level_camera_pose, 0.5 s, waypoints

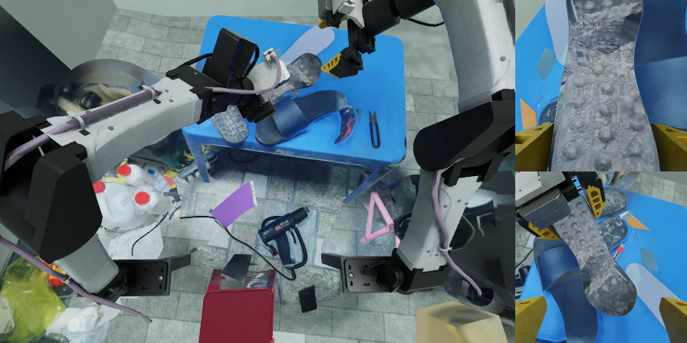R 146 403 392, -65 75 11, -3 -17 99, 93. L 11 509 352, 46 74 49, 47 27 -84, 77. Camera 609, 0 96 28, 100 -1 0
R536601348435575511497483599093 L503627338546574549547527416077

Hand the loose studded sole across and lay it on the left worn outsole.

R534608353443581514520497598094 L495623336526571566582520446036
